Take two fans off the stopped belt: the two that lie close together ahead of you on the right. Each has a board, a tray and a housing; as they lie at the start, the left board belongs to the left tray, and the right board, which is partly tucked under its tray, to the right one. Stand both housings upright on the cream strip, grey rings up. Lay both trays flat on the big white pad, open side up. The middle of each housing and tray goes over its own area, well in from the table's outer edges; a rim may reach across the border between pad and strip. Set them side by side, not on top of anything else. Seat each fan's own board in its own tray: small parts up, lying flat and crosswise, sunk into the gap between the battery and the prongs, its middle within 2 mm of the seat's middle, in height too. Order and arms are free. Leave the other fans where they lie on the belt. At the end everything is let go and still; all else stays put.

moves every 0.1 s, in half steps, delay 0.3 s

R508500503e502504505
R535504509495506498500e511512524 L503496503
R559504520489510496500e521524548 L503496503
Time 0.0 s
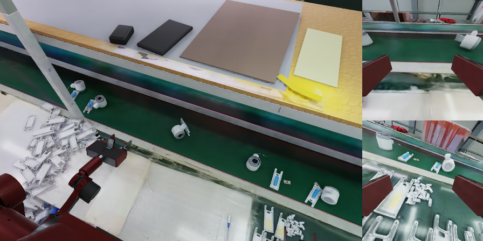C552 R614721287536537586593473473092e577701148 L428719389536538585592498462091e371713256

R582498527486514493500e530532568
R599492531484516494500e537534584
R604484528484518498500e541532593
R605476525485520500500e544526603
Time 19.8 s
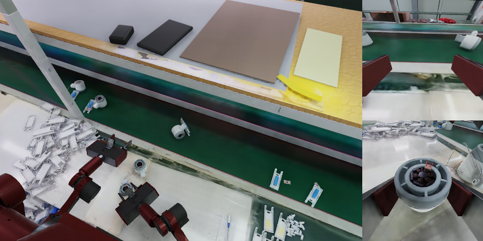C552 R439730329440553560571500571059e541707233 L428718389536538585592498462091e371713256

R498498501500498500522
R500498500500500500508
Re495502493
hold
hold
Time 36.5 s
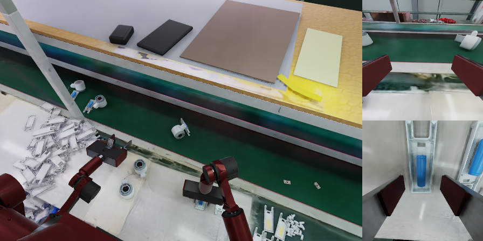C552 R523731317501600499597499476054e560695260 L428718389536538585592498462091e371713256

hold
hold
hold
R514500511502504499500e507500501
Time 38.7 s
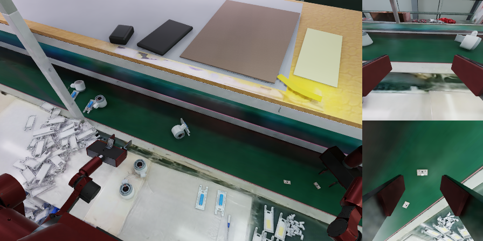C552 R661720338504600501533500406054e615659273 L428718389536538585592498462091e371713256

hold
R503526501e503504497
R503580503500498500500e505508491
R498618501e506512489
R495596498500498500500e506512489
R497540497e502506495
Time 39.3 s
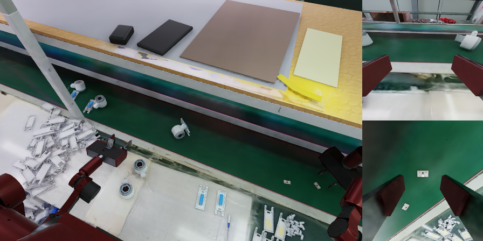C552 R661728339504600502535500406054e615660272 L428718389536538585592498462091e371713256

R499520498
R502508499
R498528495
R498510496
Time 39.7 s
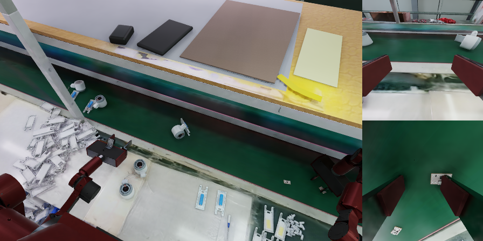C552 R661737339505600502535500406055e616661271 L428718389536538585592498462091e371713256

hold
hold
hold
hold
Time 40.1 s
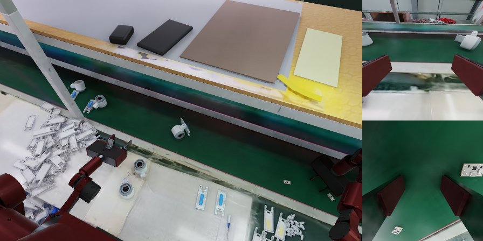C552 R661739339504600502535501406055e616661271 L428718389536538585592498462091e371713256

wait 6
R504490494e498508496
R513466481e499516492
R514462478e498518490
R506484489e498508496
R501496497
hold
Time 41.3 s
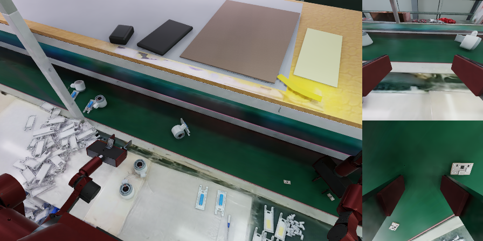C552 R663734336504600502535500406054e616663270 L428718389536538585592498462091e371713256

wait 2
R517490479499500503500e511502491
R548472440499502507500e530508474
R552468431498502505500e530510469
R526484464e515506485
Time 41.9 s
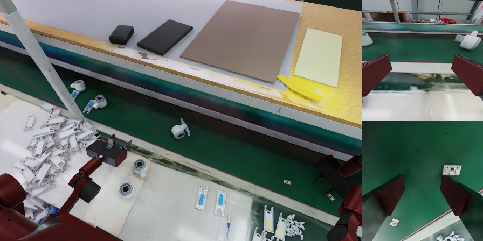C552 R663734334503600501536500407054e617664268 L428718389536538585592498462091e371713256

R504498494
hold
hold
hold
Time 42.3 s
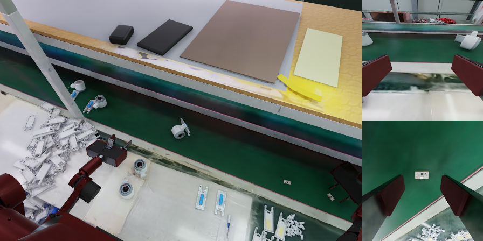C552 R671729324501600500534500406054e621665265 L428718389536538585592498462091e371713256

hold
R501522502e503500497
R502564504e506504493
R498572501e505506491
R497534499e502504495
R497506499
R504520498
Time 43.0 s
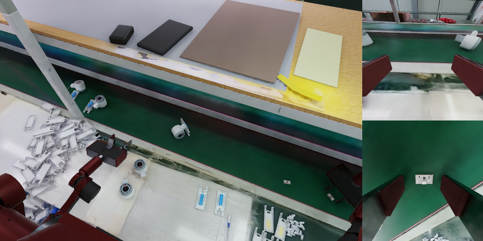C552 R670738325501600500535500406054e621666264 L428718389536538585592498462091e371713256

R499506498
hold
hold
R502502499500500500472
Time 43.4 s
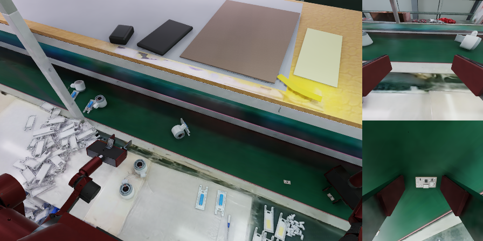C552 R670739326500600501534501406054e621666264 L428718389536538585592498462091e371713256

R500502500500498500472
R502502499500500500492
hold
hold
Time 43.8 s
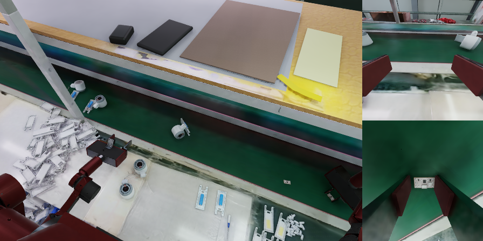C552 R671739325501600501534500406029e621666264 L428718389536538585592498462091e371713256

hold
R497490497e497508497
R483466497e490520493
R468452497e486526493
R471462498e487522495
R487484499e495510498
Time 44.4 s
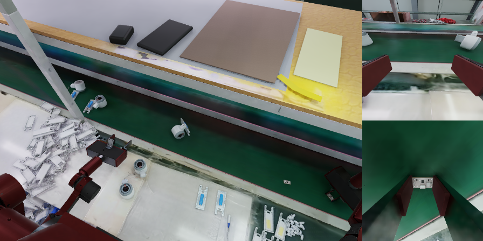C552 R669737324500600500535500406029e621667263 L428718389536538585592498462091e371713256

hold
hold
hold
hold
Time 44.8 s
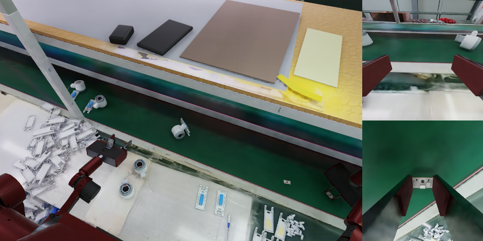C552 R665732324501600500535500406029e619671263 L428718389536538585592498462091e371713256

R493498503500498500500e496506500
R472494515501494497500e487514499
R441490530503490497500e472526501
R403486543505484496500e459536501
R363484547506476493500e449544499
R324488543505466496500e442550497
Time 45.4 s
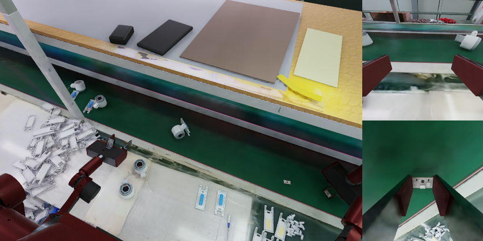C552 R659730328502600501538500408029e615674262 L428718389536538585592498462091e371713256

R288490530504458498500e437548495
R258496507502452499500e435548492
R244502476498446501500e433548488
R243506443495440502500e434542485
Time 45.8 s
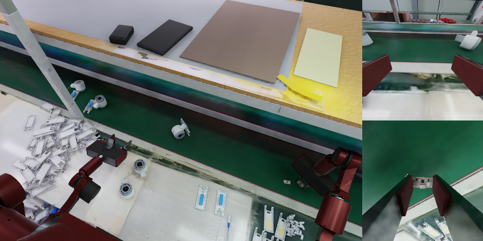C552 R623727337504600506559502419029e604683262 L428718389536538585592498462091e371713256

R263510415493442505500e440538483
R293510397493446503500e445534480
R336508397494454501500e456526485
R386504415495464502500e468518488
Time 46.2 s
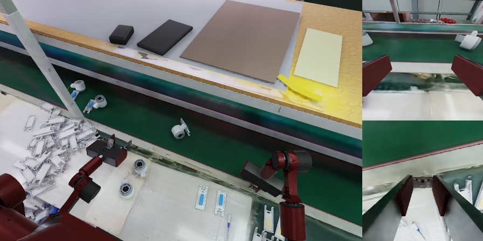C552 R568728326500600504587502451029e591692259 L428718389536538585592498462091e371713256

R437504447496478502500e482510493
R478502481500494500500e492504497
R497500497
hold
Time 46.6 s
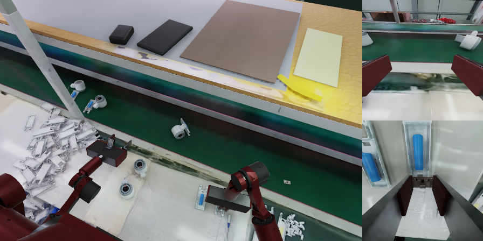C552 R542729308498600500597501476029e584696256 L428718389536538585592498462091e371713256

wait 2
R502508505499498498500e496500502
R509522516498498496500e493502499
R510524517e493502499
R503512507e497502499
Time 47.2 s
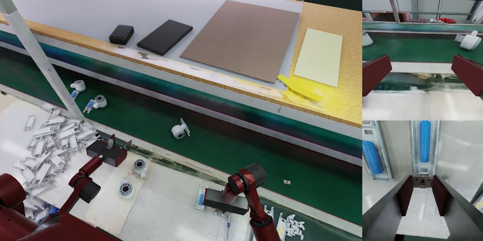C552 R542730309500600500597500476029e583697256 L428718389536538585592498462091e371713256

R500502500
hold
hold
hold
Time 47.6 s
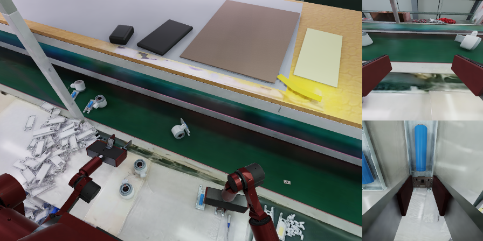C552 R543733310500600499597499476029e582697256 L428718389536538585592498462091e371713256

R501506506e497500499
R500516515e492504497
R500518515502500499500e491506495
R499510507e496504495
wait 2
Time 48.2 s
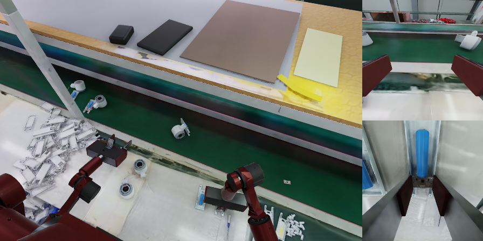C552 R543735312501600500597499477029e581698255 L428718389536538585592498462091e371713256

hold
hold
R500498500500500500526
R500498500500500500526
R500488500500500500506
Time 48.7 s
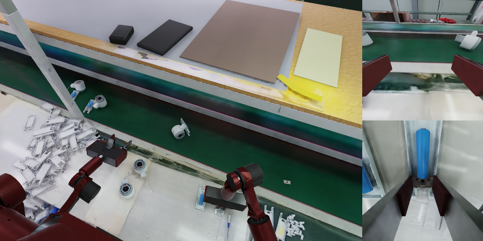C552 R543735313501600500597500476039e581698255 L428718389536538585592498462091e371713256

R500478500
R500474500
R500472500
R500482500
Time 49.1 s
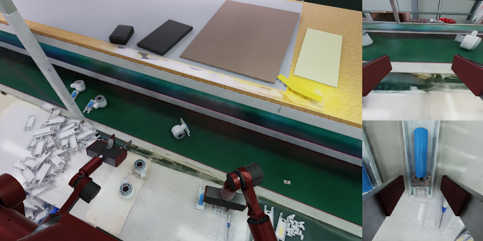C552 R543733312501600500597499476055e581697256 L428718389536538585592498462091e371713256

R500484500
R500476500
R500484500
R500496500
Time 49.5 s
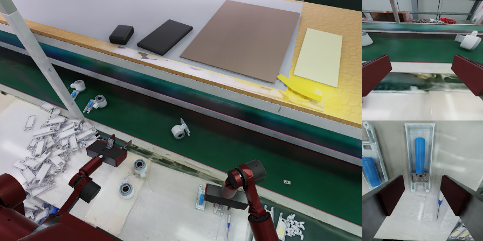C552 R544730312501600500597499476055e580696258 L428718389536538585592498462091e371713256

hold
hold
hold
R512500508e505498502
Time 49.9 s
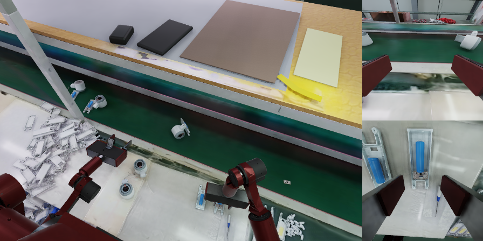C552 R544727313501600500597499476055e582695259 L428718389536538585592498462091e371713256

R546504530e524488509
R586504556499498498500e543476518
R629504574496498495500e559464524
R663500581e571452527
R687490581499500498500e581444525
R698484572500498500500e582438523
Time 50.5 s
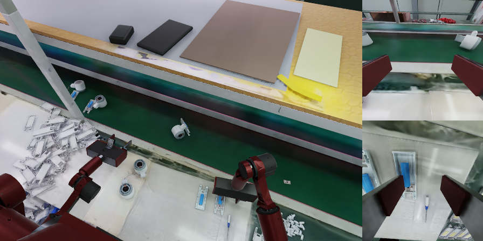C552 R560728323502600498598498479055e589690262 L428718389536538585592498462091e371713256

R695480556e578438518
R677474540503500501500e569438513
R650474523503498503500e560448506
R617478512503498503500e545458504
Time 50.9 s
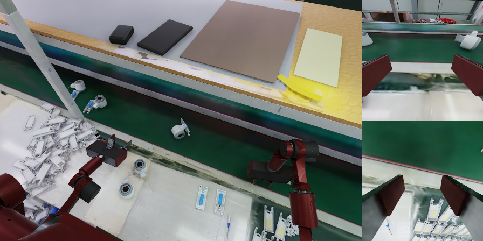C552 R600726338502600498598497481055e604679266 L428718389536538585592498462091e371713256

R565488504e525474502
R527494501e510488502
R505498502
hold
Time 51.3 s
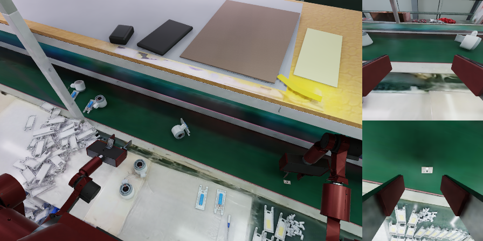C552 R626721342501600500598499482055e615670268 L428718389536538585592498462091e371713256

hold
hold
R501540502e494512496
R499616503e481534487
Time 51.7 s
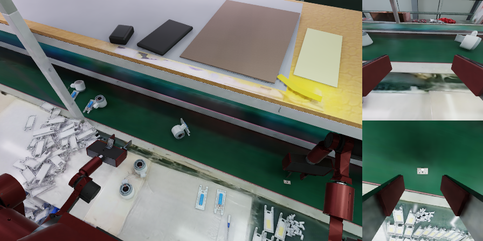C552 R626721342501600500598499482055e615671267 L428718389536538585592498462091e371713256

R499628498e478536486
R498564496e489518494
R499514498
R499504498
hold
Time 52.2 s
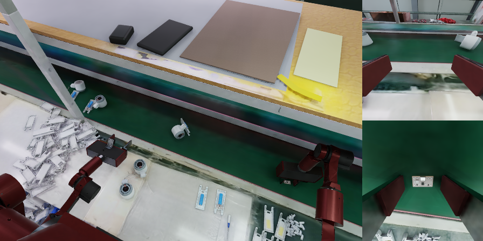C552 R627739343501600501598499483055e612674266 L428718389536538585592498462091e371713256

hold
hold
hold
R500500500501500502472
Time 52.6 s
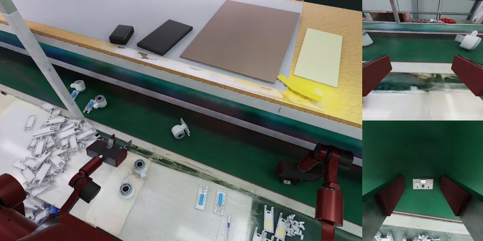C552 R627739343501600501598499483055e612675266 L428718389536538585592498462091e371713256

R500500500501500502472
R502500499500500500495
hold
hold
hold
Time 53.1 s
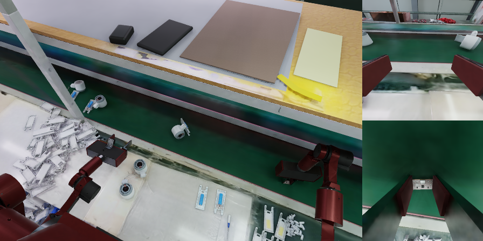C552 R626739343500600501598500482029e613674266 L428718389536538585592498462091e371713256

R490464502500502500500e506490504
R470398500500506500500e519474509
R465388496e524470509
R486444498e513484505
R498490501
hold
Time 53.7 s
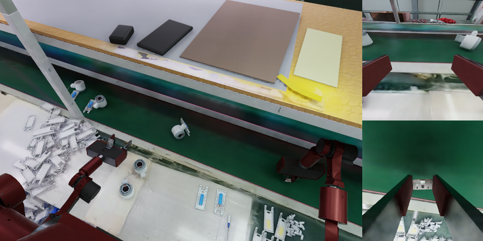C552 R621723342500600501598500480029e615672266 L428718389536538585592498462091e371713256

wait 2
R479504503e489504505
R424518505497500499500e460518513
R352534507494500496500e421532524
R292538505494498496500e387542526
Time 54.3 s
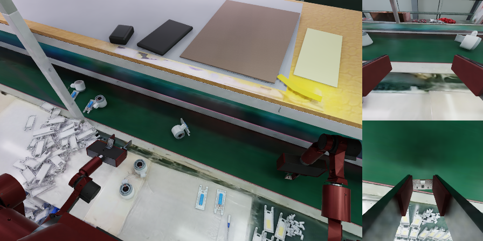C552 R620723342500600500598500479029e612672268 L428718389536538585592498462091e371713256

R250532493e363546521
R236522477500500500500e355546509
R239508465503502503500e354538501
R268492456506502504500e367528491
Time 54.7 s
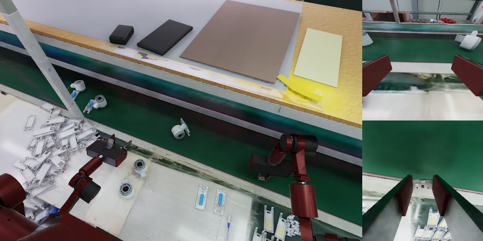C552 R579730342502600497598497478029e593679271 L428718389536538585592498462091e371713256

R324486458506502504500e397518489
R391488472e435508492
R460494489e475502498
R492498497
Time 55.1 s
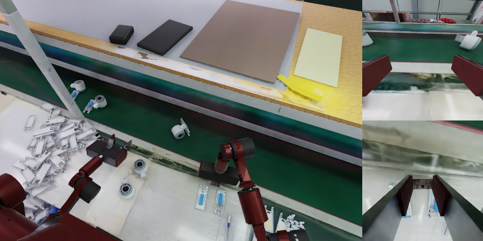C552 R531729334500600501597500476029e569685271 L428718389536538585592498462091e371713256

hold
hold
hold
R500508496e502504495
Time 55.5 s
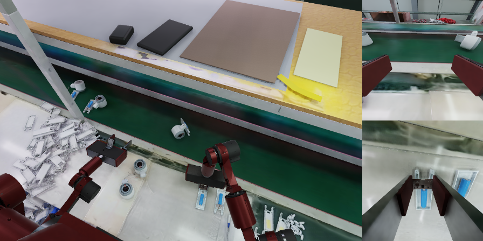C552 R526729332500600501597500476029e563687269 L428718389536538585592498462091e371713256

R502524486e505514487
R501526482498500501500e504516485
R500512491e501506493
hold
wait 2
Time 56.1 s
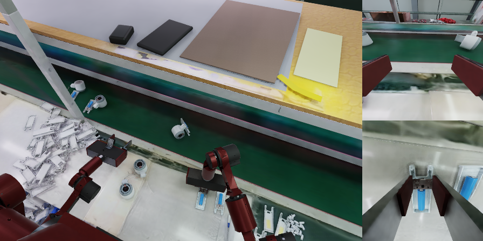C552 R526733330500600500597500476029e563689268 L428718389536538585592498462091e371713256

hold
R498506496e498502496
R493516490e498510490
R492518488e498510490
R498508495e500504496
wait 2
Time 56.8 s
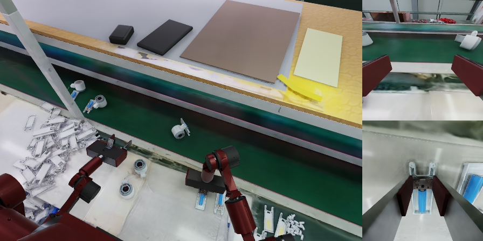C552 R525735328500600500597500476029e563690266 L428718389536538585592498462091e371713256

hold
hold
R500500500500500500518
R498498501500500500518
R500488500
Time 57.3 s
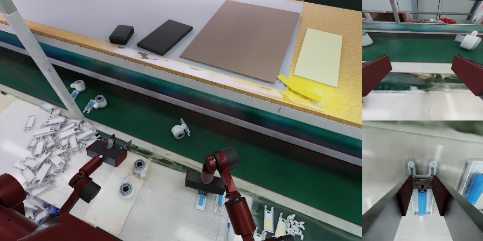C552 R525735328500600500597500476036e563690266 L428718389536538585592498462091e371713256

R500478500
R500472500
R500472500
R500472500
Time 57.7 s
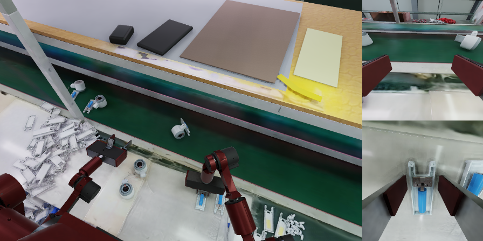C552 R526733328501600500597499476047e563689267 L428718389536538585592498462091e371713256

R500472500
R498484501
hold
hold
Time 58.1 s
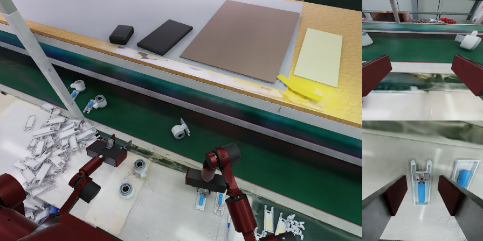C552 R526727328501600500597500476047e563688268 L428718389536538585592498462091e371713256

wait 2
R504492500502500499500e504500498
R514470496508500499500e512504497
R524448489516500497500e521508493
R531438482522500495500e529510491
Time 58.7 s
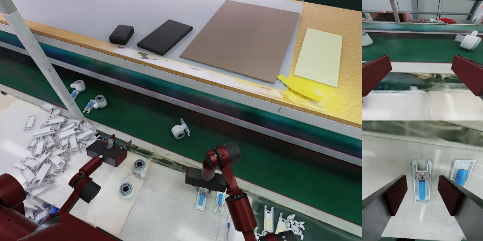C552 R526725328501600502597500476047e565687269 L428718389536538585592498462091e371713256

R531436475524500494500e529508491
R529446476519500494500e525506493
R519468483512500497500e514504496
R508488492e505502498
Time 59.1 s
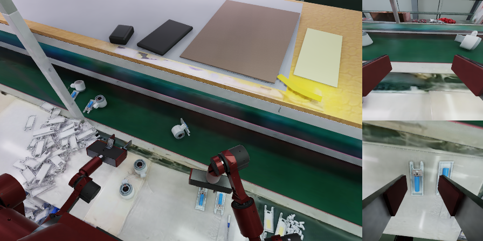C552 R531712324504598517597500477047e568689267 L428718389536538585592498462091e371713256

hold
hold
hold
hold
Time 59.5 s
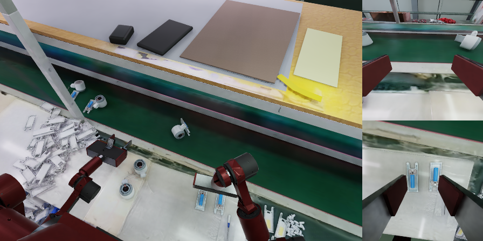C552 R533709322505598521597500477047e571689267 L428718389536538585592498462091e371713256

hold
hold
hold
hold
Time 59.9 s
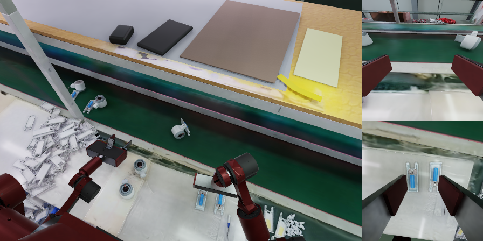C552 R533709322505598521597500477047e571689267 L428718389536538585592498462091e371713256

hold
hold
hold
hold
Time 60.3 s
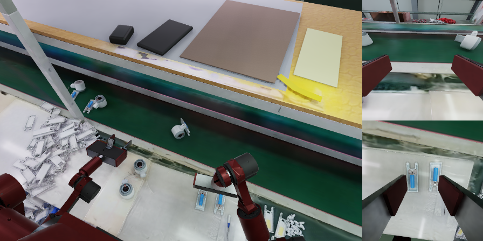C552 R533709322505598521597500477047e571689267 L428718389536538585592498462091e371713256

hold
hold
hold
hold
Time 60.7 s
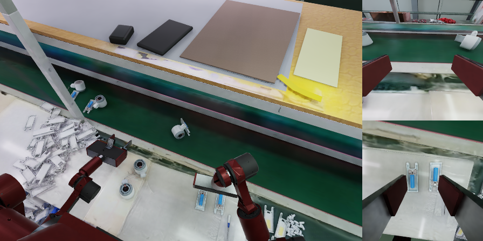C552 R533709322505598521597500477047e571689267 L428718389536538585592498462091e371713256

done
